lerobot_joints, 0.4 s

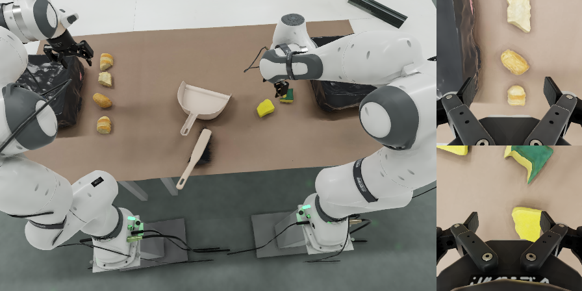R joints -10 0 27 -134 1 135 83, 479 -249 78, 0 0 -100, -91 -42 0, 88. L joints 37 -1 -32 -114 -1 114 5, 548 495 202, 0 0 -100, 7 -100 0, 86. Camera -167 13 974, 41 -2 -91, -7 -100 0
{"right_j1.pos": -9.8, "right_j2.pos": -0.4, "right_j3.pos": 26.8, "right_j4.pos": -134.5, "right_j5.pos": 1.2, "right_j6.pos": 135.0, "right_j7.pos": 83.2, "right_grip.pos": 100, "left_j1.pos": 36.8, "left_j2.pos": -0.8, "left_j3.pos": -31.7, "left_j4.pos": -114.2, "left_j5.pos": -0.7, "left_j6.pos": 114.3, "left_j7.pos": 5.2, "left_grip.pos": 98}

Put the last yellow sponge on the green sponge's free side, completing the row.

{"right_j1.pos": -8.7, "right_j2.pos": -7.0, "right_j3.pos": 28.9, "right_j4.pos": -138.3, "right_j5.pos": 5.6, "right_j6.pos": 132.9, "right_j7.pos": 82.7, "right_grip.pos": 100, "left_j1.pos": 36.8, "left_j2.pos": -0.8, "left_j3.pos": -31.7, "left_j4.pos": -114.2, "left_j5.pos": -0.7, "left_j6.pos": 114.3, "left_j7.pos": 5.2, "left_grip.pos": 99}
